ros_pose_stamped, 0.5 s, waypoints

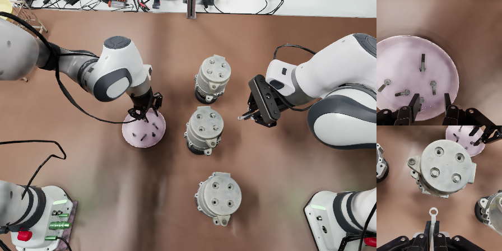R 280 -179 230, 2 37 -93, 93 33 15, 7. L 341 162 70, -17 -12 -98, 61 -79 0, 41. Camera -2 20 838, 37 -1 -93, 2 -100 2
right_pose: {position: {x: 0.2803, y: -0.1792, z: 0.2296}, orientation: {x: -0.555, y: -0.810, z: -0.160, w: 0.096}}
right_gripper: {position: 0.0075}
left_pose: {position: {x: 0.3409, y: 0.1624, z: 0.0696}, orientation: {x: 0.941, y: 0.321, z: -0.099, w: 0.032}}
left_gripper: {position: 0.0413}

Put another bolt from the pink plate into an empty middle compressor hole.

right_pose: {position: {x: 0.2803, y: -0.1793, z: 0.2296}, orientation: {x: -0.556, y: -0.810, z: -0.160, w: 0.096}}
right_gripper: {position: 0.0000}
left_pose: {position: {x: 0.3381, y: 0.1594, z: 0.0493}, orientation: {x: 0.937, y: 0.333, z: -0.098, w: 0.033}}
